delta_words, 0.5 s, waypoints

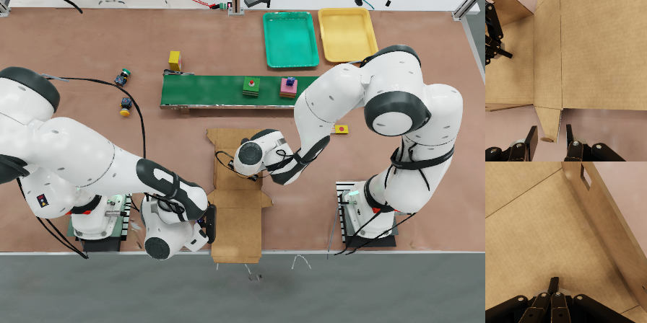R 12 1108 328, -6 99 13, 85 11 -51, 0. L -128 1051 181, 24 86 45, -2 47 -88, 36. Camera 1124, 1 95 33, 100 -1 0

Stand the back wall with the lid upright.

R right 1 down 8 tipnear 1 ccw 1 close 1 L right 7 down 37 away 17 tipleft 1 open 1
